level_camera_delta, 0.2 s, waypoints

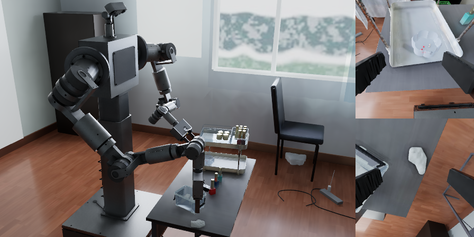R 86 897 1345, 0 100 1, -4 1 -100, 92. L 108 903 2010, 70 65 -29, -38 -1 -93, 79. Camera 1004, 0 34 94, 100 0 0

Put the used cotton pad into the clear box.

R502521498499505500487 L501501499501500499501
